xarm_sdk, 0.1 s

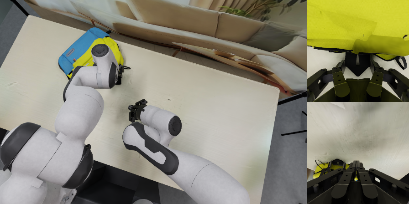R 474 -21 109, 18 65 -74, -96 27 0, 1. L 621 130 18, 0 0 -100, 91 -42 0, 55. Camera 324 -178 1003, 23 7 -97, 28 -96 0
right.set_servo_cartesian([474.1, -20.9, 109.5, 179.9, 42.2, -105.8])
right.set_gripper_position(13)
left.set_servo_cartesian([621.3, 129.8, 18.1, -179.9, 0.4, 65.2])
left.set_gripper_position(547)

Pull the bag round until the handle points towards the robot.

right.set_servo_cartesian([474.2, -20.9, 109.5, 179.9, 42.2, -105.8])
right.set_gripper_position(1)
left.set_servo_cartesian([583.3, 140.9, 34.8, -179.9, 0.3, 56.3])
left.set_gripper_position(147)
